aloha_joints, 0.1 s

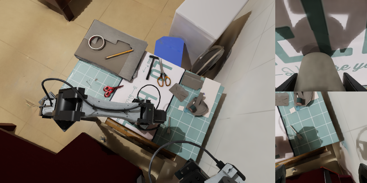R joints 15 79 100 -85 8 14, 276 -257 319, 45 -1 -89, -1 -100 1, 88. L joints -49 131 102 -77 -12 33, 272 51 40, -2 33 -94, -99 -11 -2, 52. Camera 236 -34 815, 16 16 -97, 71 -70 0
[-0.856, 2.282, 1.787, -1.346, -0.203, 0.578, 0.53, 0.265, 1.376, 1.740, -1.485, 0.131, 0.243, 0.89]

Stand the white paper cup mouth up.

[-0.856, 2.292, 1.769, -1.308, -0.200, 0.574, 0.52, 0.265, 1.376, 1.740, -1.485, 0.131, 0.243, 0.88]
